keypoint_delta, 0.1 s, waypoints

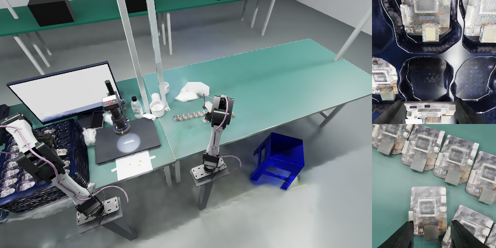R 155 975 842, -37 83 43, 77 1 64, 28. L -665 809 467, 12 99 4, -39 1 92, 36. Camera 1021, 0 78 62, 100 0 0

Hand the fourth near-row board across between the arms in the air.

R501512496497501497504501503 L502515499503501495498500505
